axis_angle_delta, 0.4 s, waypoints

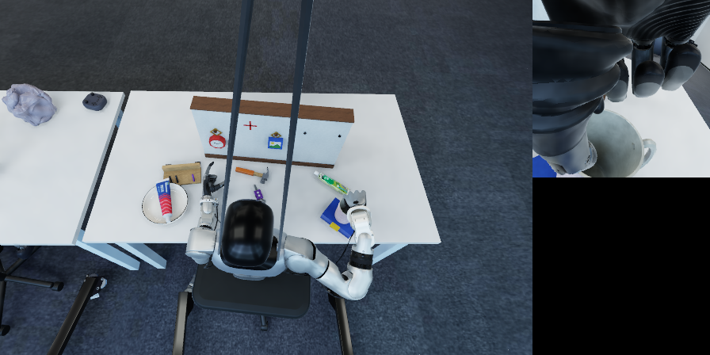R 199 -322 176, 2 11 -99, 99 15 3, 34, tips -39 70 131, -38 117 130, -32 75 77, -47 78 73, -57 81 60. L 345 167 73, 65 -73 20, 72 68 11, 85, tips 4 49 135, 0 152 125, 14 81 76, 29 84 75, 42 84 66. Camera -196 -47 1057, 48 3 -88, 9 -100 2

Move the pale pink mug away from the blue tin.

right position: -1.1 -2.1 -1.3; rotation: -0.99 0.17 -0.01 6.6; gripper: 3.2
